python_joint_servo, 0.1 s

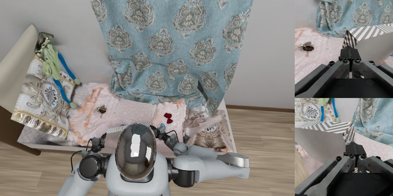R joints -33 20 -56 119 50 23 12, 368 -53 232, 65 73 -23, 71 -68 -15, 0. L joints 131 -63 -50 -125 -36 -17 18, 282 280 231, 92 -31 -24, -28 -95 15, 0. Camera -117 -31 1390, 54 1 -84, 6 -100 3
right.servo_j([-0.582, 0.348, -0.983, 2.078, 0.869, 0.404, 0.203])
right.gripper.move(0.000)
left.servo_j([2.286, -1.092, -0.873, -2.182, -0.622, -0.290, 0.306])
left.gripper.move(0.000)

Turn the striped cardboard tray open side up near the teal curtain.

right.servo_j([-0.606, 0.374, -0.909, 2.060, 0.882, 0.369, 0.191])
left.servo_j([2.192, -1.036, -0.852, -2.172, -0.636, -0.237, 0.302])
